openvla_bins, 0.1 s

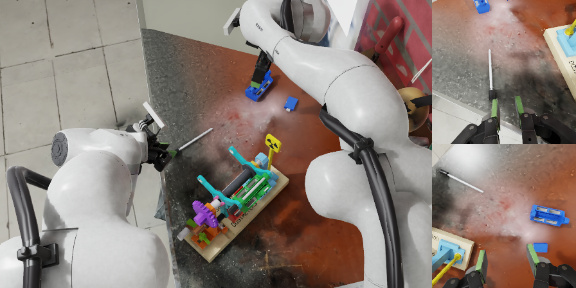R 110 -174 1291, -19 56 81, 32 -74 59, 61. L -124 17 1282, 55 2 84, 64 63 -44, 26. Camera 1208, 0 -51 -86

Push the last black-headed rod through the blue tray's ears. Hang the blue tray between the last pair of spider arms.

129 128 132 132 127 118 179 125 129 140 129 128 130 77
